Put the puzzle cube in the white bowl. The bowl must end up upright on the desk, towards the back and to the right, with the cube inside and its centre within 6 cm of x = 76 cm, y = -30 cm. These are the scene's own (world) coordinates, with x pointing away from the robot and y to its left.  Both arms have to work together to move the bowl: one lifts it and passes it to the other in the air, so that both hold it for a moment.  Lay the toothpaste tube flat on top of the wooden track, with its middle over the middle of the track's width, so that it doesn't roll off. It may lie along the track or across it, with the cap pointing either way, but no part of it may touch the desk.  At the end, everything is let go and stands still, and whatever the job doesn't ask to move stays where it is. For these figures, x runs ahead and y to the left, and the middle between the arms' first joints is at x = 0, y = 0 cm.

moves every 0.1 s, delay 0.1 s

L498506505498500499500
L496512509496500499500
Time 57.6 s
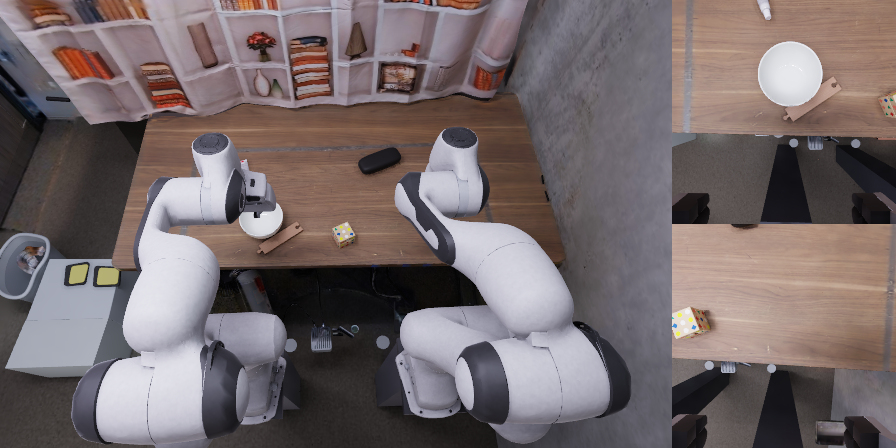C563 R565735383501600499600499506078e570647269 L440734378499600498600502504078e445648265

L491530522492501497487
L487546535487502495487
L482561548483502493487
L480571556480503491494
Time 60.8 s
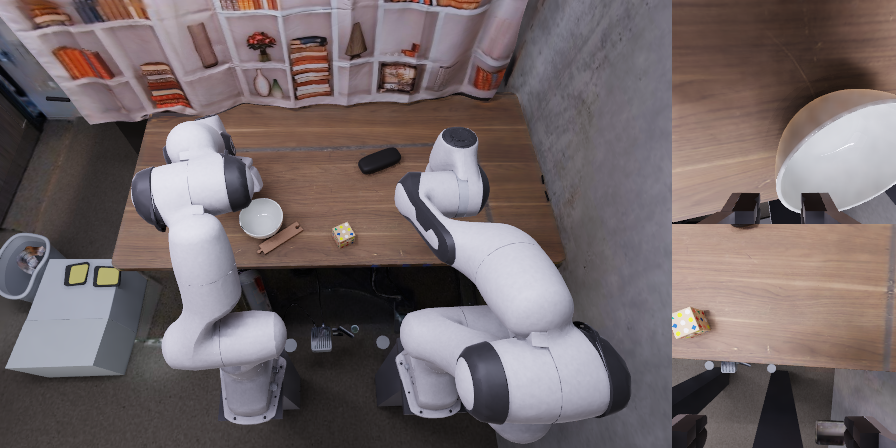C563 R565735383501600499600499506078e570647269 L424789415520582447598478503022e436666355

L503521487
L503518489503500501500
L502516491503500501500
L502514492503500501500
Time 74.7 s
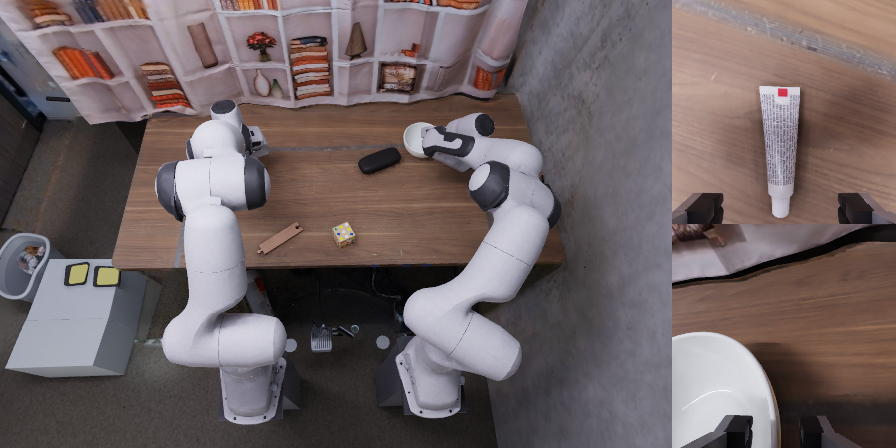C563 R599797494480583551598521503025e603699371 L423793459500600500594500535063e442674363

R498503497
R499503497
R499502498
R499501498
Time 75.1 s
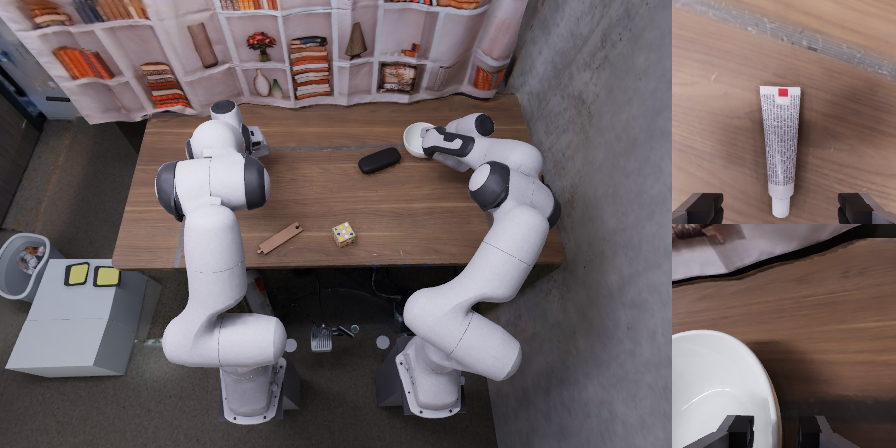C563 R599798494480584551598522503024e603699371 L423793459500600500594500535063e442674363

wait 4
R501494495
R503488492
R504473482
R505459472500499499500
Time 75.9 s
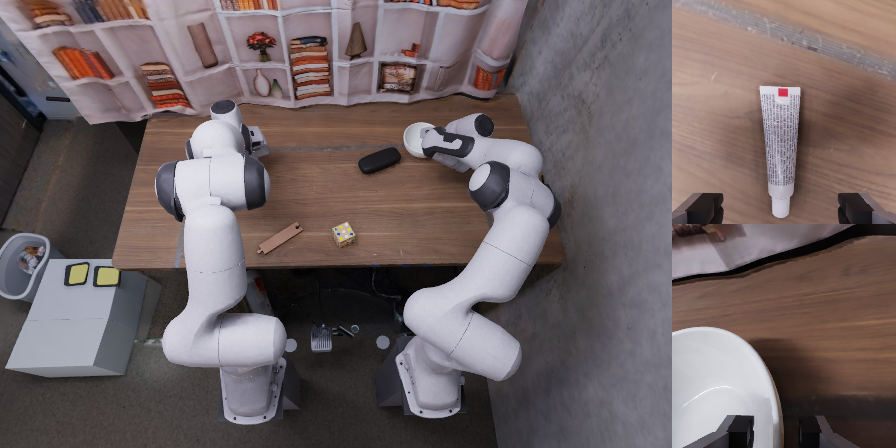C563 R599797493480584551598522503024e603697370 L423793459500600500594500535063e442674363

R490458457498497498505
R474463445495495496505
R452475434492493494510
R438484428491492493508
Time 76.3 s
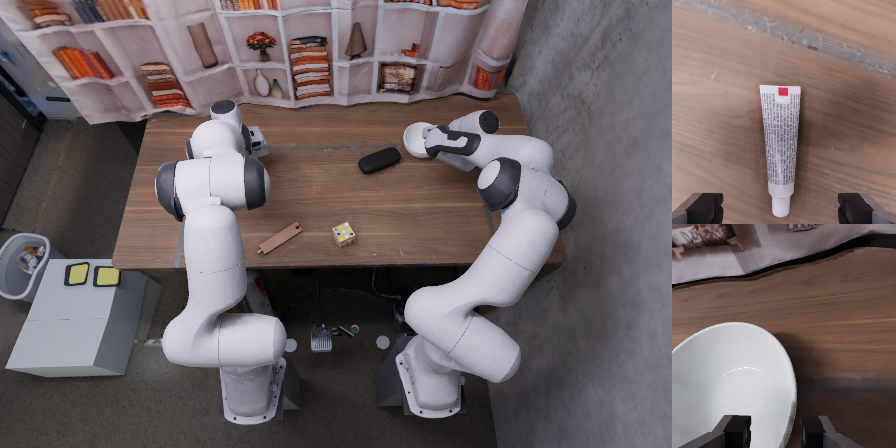C563 R594788483479586546598520506030e602685365 L423793458500600500594500535063e442674363

R432489426491491492511
R433492425491491491507
R437492425491492490511
R439491427491492490507
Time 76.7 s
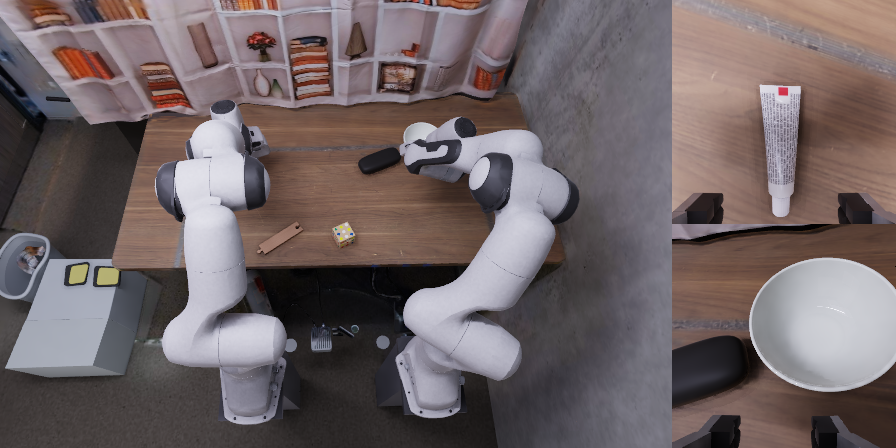C563 R572788463479592534597516516042e592671360 L423793458500600500594500535063e442674363

R440489428492492490511
R441488430492492490507
R441489431492492490511
R441489431491491491507
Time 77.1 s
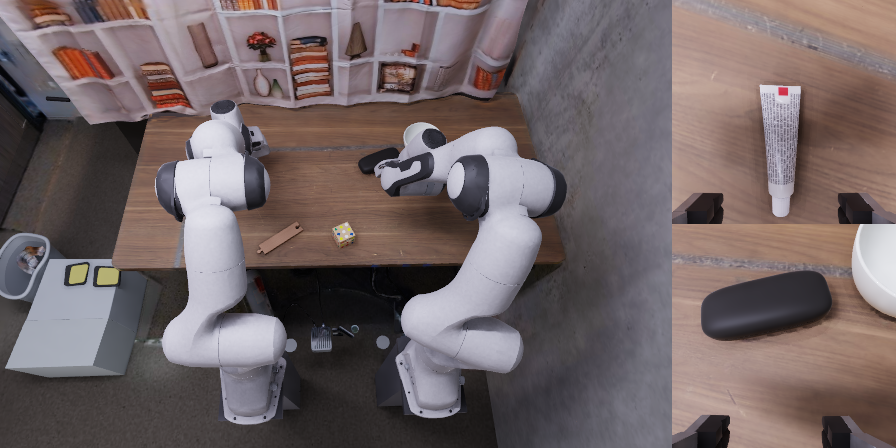C563 R551788443484596523597510524054e578661354 L423793458500600500594500535063e442674363

R441490432491491491511
R442489433491491491507
R442490435491491491510
R442490436491491491507
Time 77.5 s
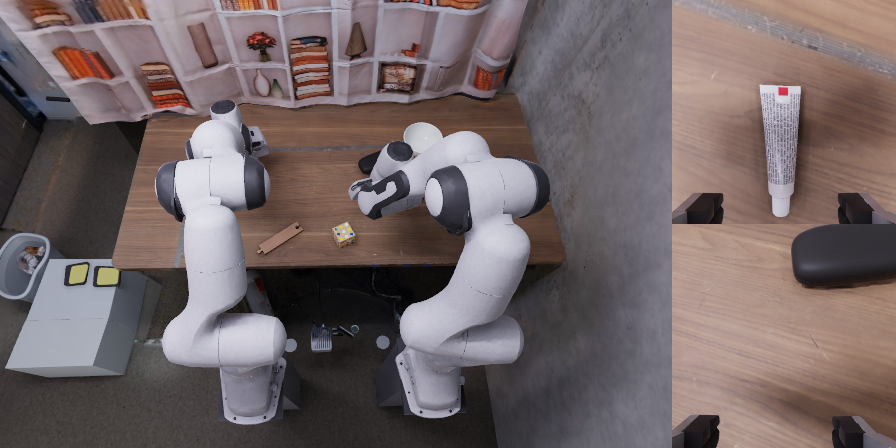C563 R531787422490599512594506534065e566655346 L423793458500600500594500535063e442674363

R444491439492492491510
R445491441492492492507
R458492454494494494507
R469492466495495495500
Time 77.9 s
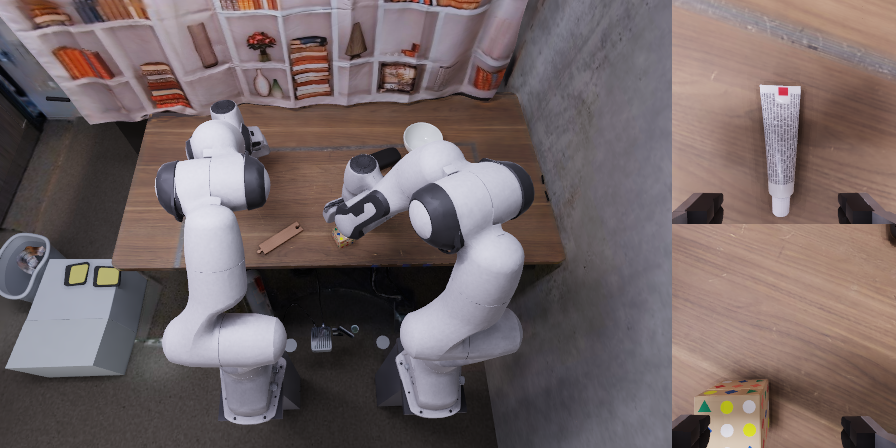C563 R513786404497600502591502542075e559651340 L423793458500600500594500535063e442674363

R486494482498497497500
R497495492
R502496497
R503496498
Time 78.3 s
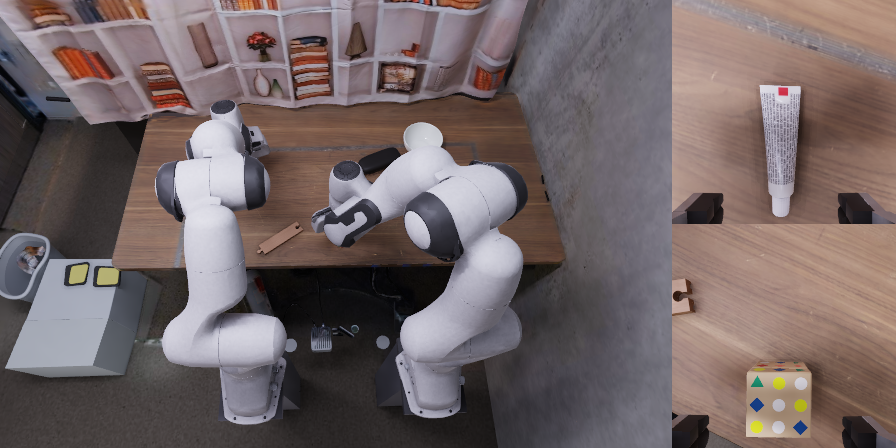C563 R509786399499600500590501544076e556650337 L423793458500600500594500535063e442674363

R503496499
R503495499
R502496499
R502496499
R501498499
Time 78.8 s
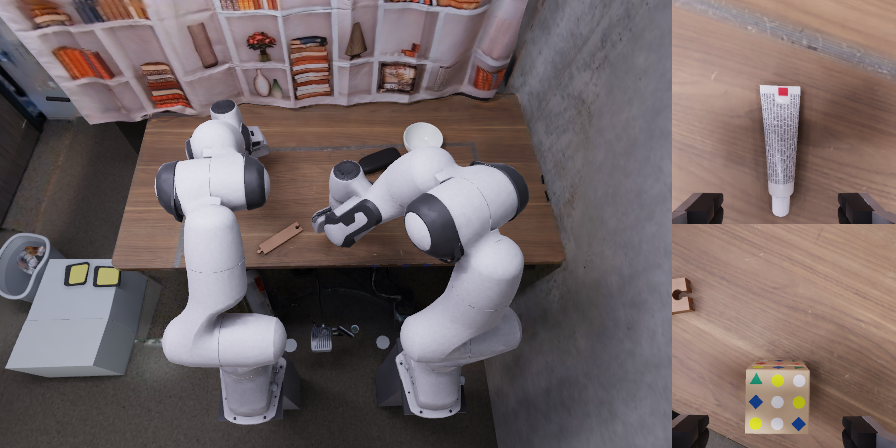C563 R509785399500600500590500544076e556650337 L423793458500600500594500535063e442674363

hold
hold
hold
hold
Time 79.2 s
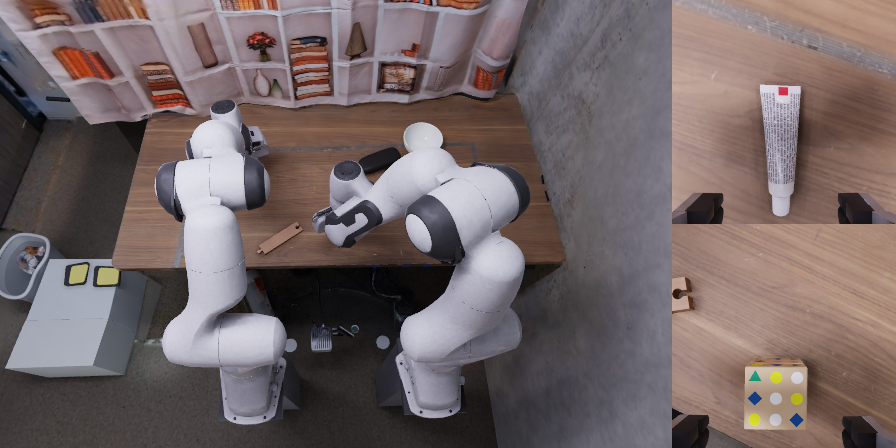C563 R510785399500600500590500544076e556650337 L423793458500600500594500535063e441675363

R499515499 L498510505
R498526498 L496519510500499500500
R498529499 L496521511
R495533501 L497528512
R494533503 L499531513
R494531504 L500531513
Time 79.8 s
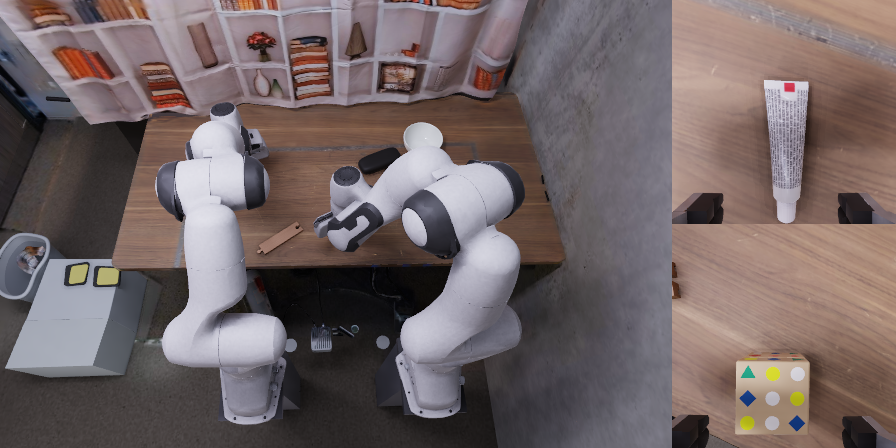C563 R511791397502600499589499545076e555652340 L422797457500600498593501536063e441677365

R493524506 L500525514
R493521507 L500523515
R492519509 L500521515503499500500
R492518509 L500520515503499500500
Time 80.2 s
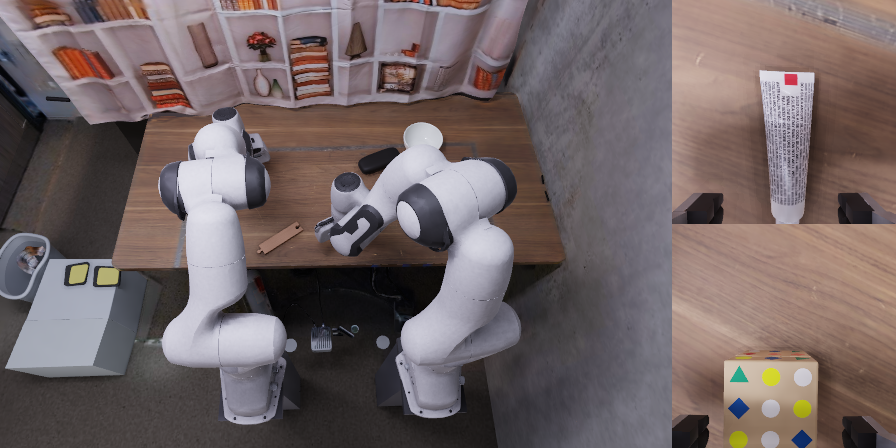C563 R511796396502600499590499545076e554655344 L423802457500600497594501535063e441680367

R492518508 L500520515503499500500
R492519508 L500520514504499500500
R492519508 L500520514504499500500
R493518508 L500519514504499500500
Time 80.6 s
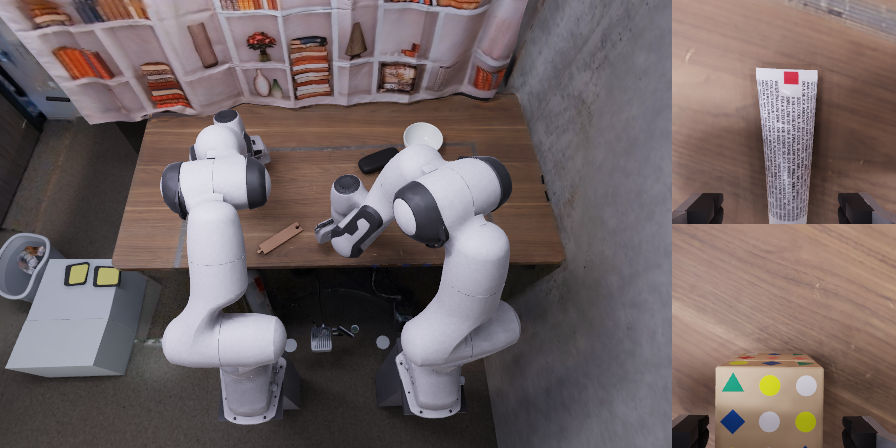C563 R511799396502600499590499545076e553656346 L422805458500600497594501535063e441682368

R493515508 L500516514503499500500
R493512508 L500513514503499500500
R493509508 L500511514503499500500
R493508507 L500510513504499500500
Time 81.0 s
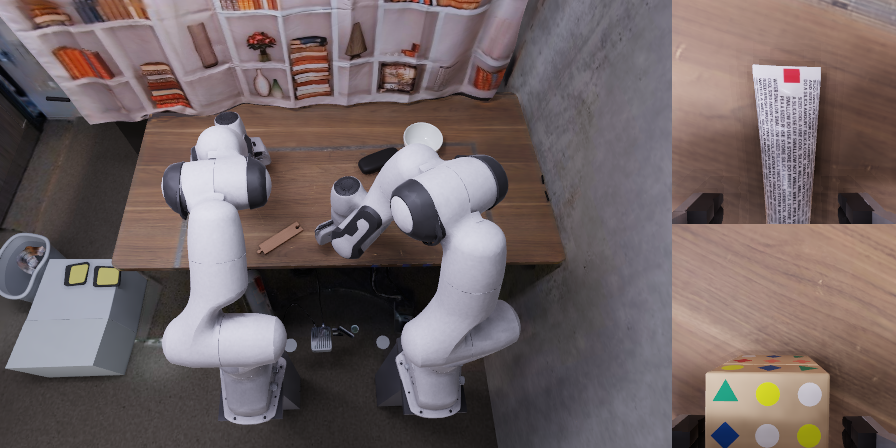C563 R511801397501600499590499544076e552658348 L422807458500600497594501535063e441683369

R494507506501500502495 L500510513503499500495
R496506504500500501495 L500509510503499500495
R498504502500501501491 L500507508502499500491
R499501501500500500491 L501504505501499499491
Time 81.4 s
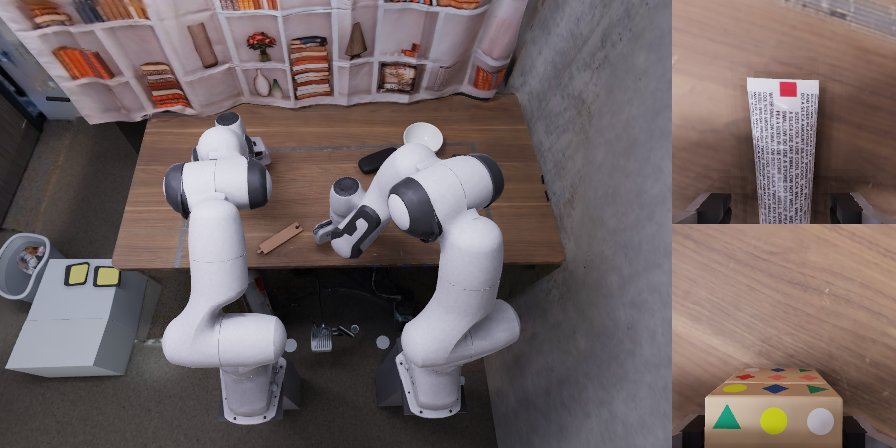C563 R509803398500600500590500544068e551659350 L422809460499600499594501535055e441685370

R500499500500500500491 L501501502501499499491
R500498499500500500491 L501499500500500500491
R501498499500500500495 L500498499500500500491
R501498499500500500495 L500498498500500500491
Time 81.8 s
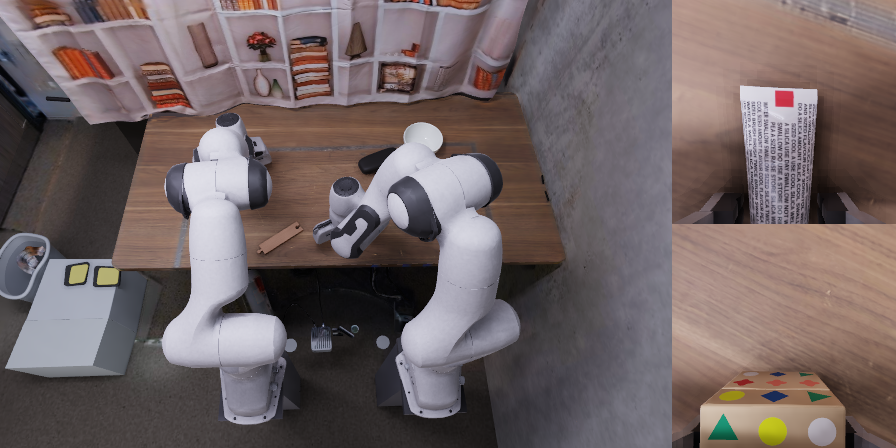C563 R509803399499600500590501544056e551660350 L422810461500600500593500536031e440686370

R501498499500500500495 L500498498500500500491
R501498499500500500506 L500498498500500500495
R501498499 L500498498500500500491
R501498499 L500498498500500500495
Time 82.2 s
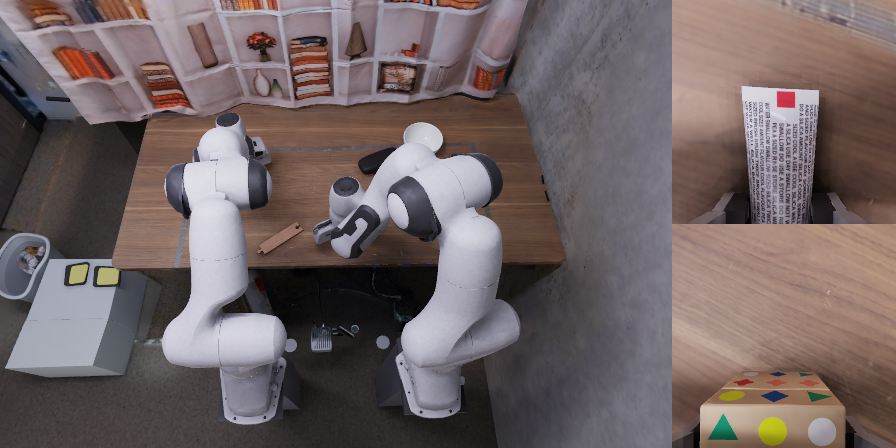C563 R509803399499600500590501544056e551660350 L422810461500600500593500536030e440686370

R501498499 L500498498500500500495
R501498499 L500498498500500500495
R501498499 L500498498500500500506
R501498499 L500498498
R501498499 L500498498
R501498499 L500498498
R501498499 L500498498
R501499498 L500499498
R501499498 L500499498
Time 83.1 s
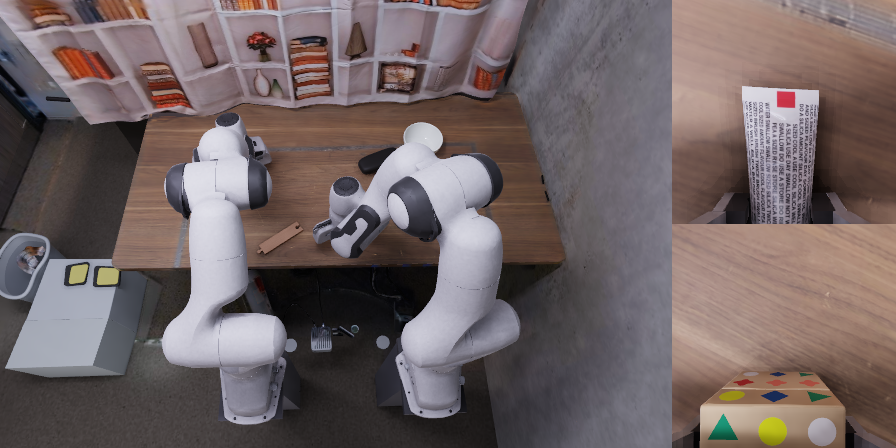C563 R509803399499600500590500544056e551660350 L422809461500600500593500536030e440686370

hold
hold
hold
hold
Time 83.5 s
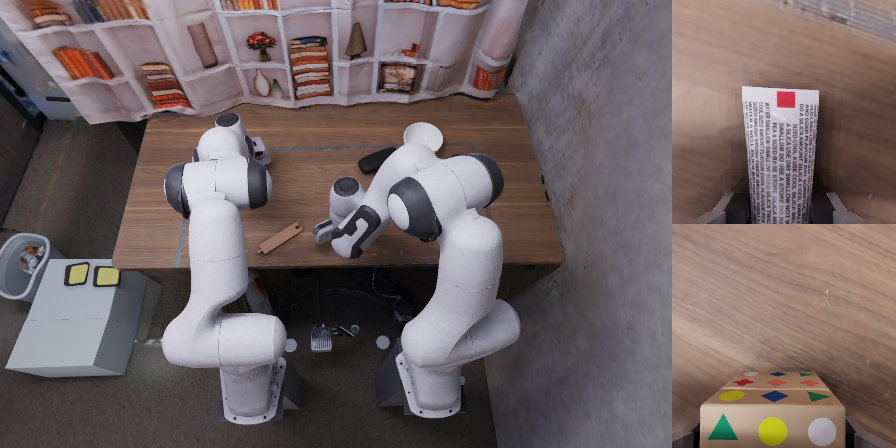C563 R509802398499600500590500544056e552658349 L422809461500600500593500536030e440685370

R500492500 L500497501
R500484500 L500493501
R500463500 L500482500
R501444499 L500473500
R507434505499500499500 L501464496499502500500
R514432510500500498500 L502458492498504500500
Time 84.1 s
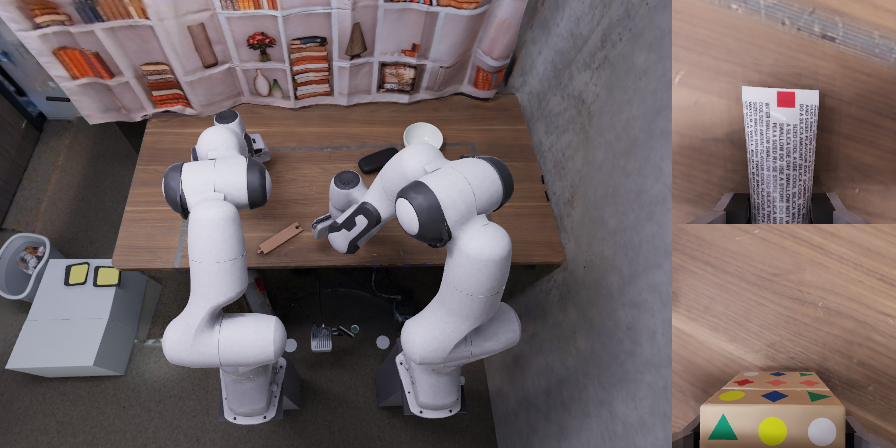C563 R508791400498600500590502543056e555654342 L422803462500600502593499536030e441682368

R530450526500503498500 L505463481497510501500
R543470541500505499500 L508470473497516501500
R553489555499507499500 L512482461496524501500
R557501567497508500500 L515492454496530501500
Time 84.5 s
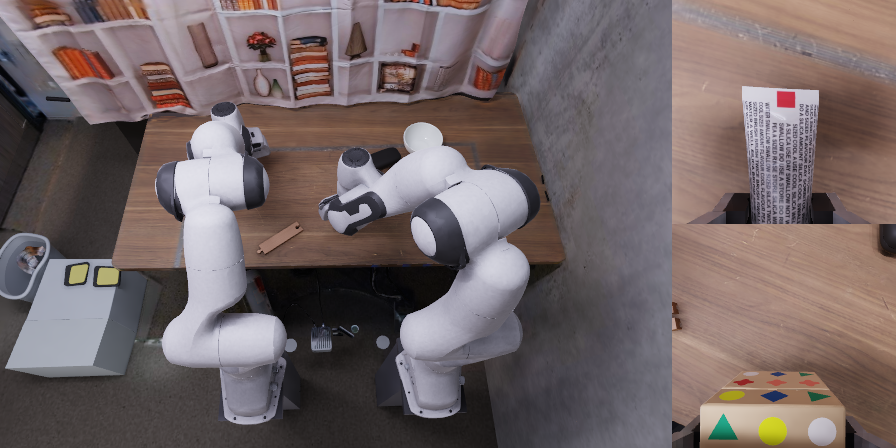C563 R519777409500600503592499538056e560649334 L424794458500600502596499526030e441674363

R558508574497508501500 L516497450497533501500
R555512578497508501500 L516499450499535501500
R553514580497508501500 L515499450500535501500
R552515581497508501500 L514498450500535501500
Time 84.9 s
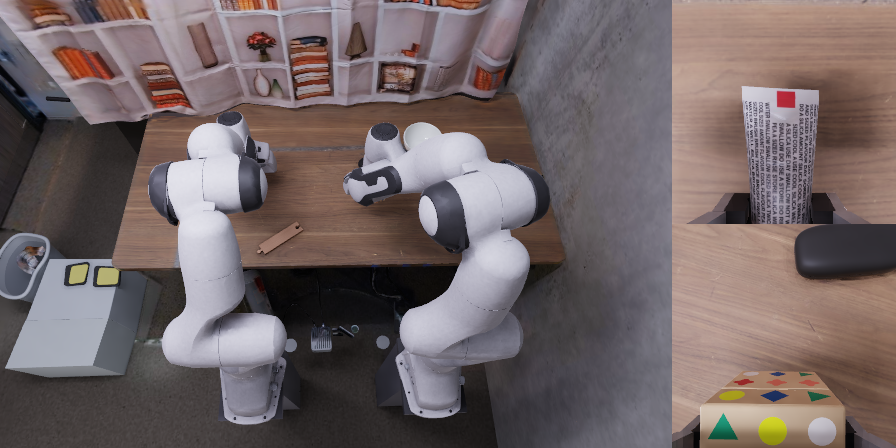C563 R537776429500600503596499528056e565652342 L431794445500600499600500495030e441667357

R553515582497508501500 L514497450500535501500
R554515583497508501500 L514497451501536500500
R555516584497508501500 L514496452501536500500
R555516584497508501500 L513497452501536500500
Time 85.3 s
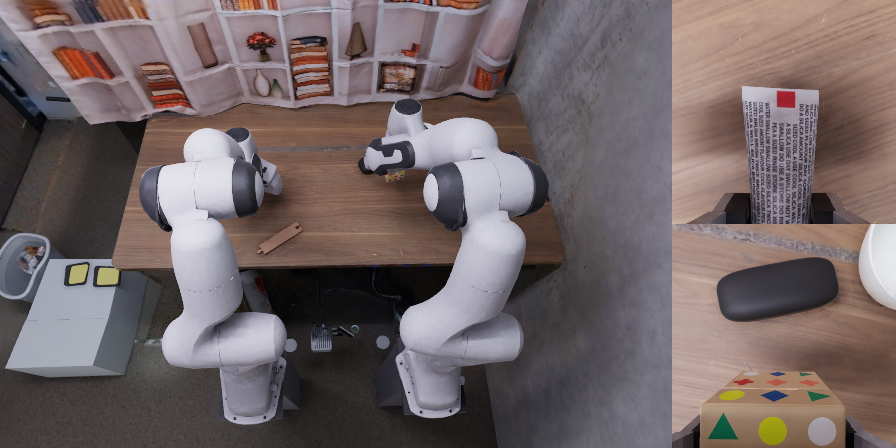C563 R554777451500600503598499519056e570660353 L437795431500600499593500462030e441661350

R555517585497508501500 L513497453501536501500
R555517585497508501500 L513497454501535501500
R554517584498508501500 L512496459500532501500
R553518583498508501500 L510496463500530500500
